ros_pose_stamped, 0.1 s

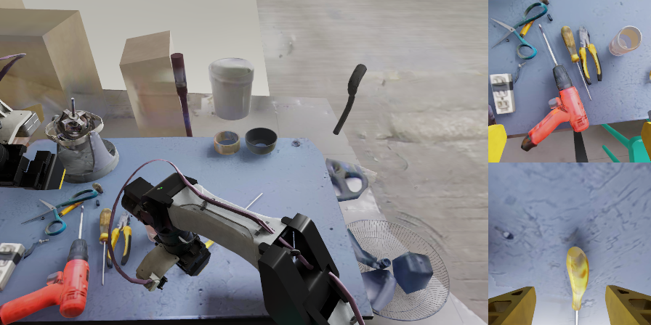R 306 109 66, 24 -1 -97, 54 83 13, 49. L 275 351 308, 45 -2 -89, 0 -100 2, 94. Camera -118 -51 709, 76 6 -65, 8 -100 0
right_pose: {position: {x: 0.3065, y: 0.1088, z: 0.0665}, orientation: {x: 0.289, y: 0.950, z: 0.033, w: 0.118}}
right_gripper: {position: 0.0494}
left_pose: {position: {x: 0.2749, y: 0.3510, z: 0.3077}, orientation: {x: 0.973, y: 0.003, z: 0.230, w: 0.011}}
left_gripper: {position: 0.0944}

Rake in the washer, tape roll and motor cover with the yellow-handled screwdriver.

right_pose: {position: {x: 0.3349, y: 0.1054, z: 0.0406}, orientation: {x: 0.290, y: 0.947, z: 0.041, w: 0.134}}
right_gripper: {position: 0.0483}
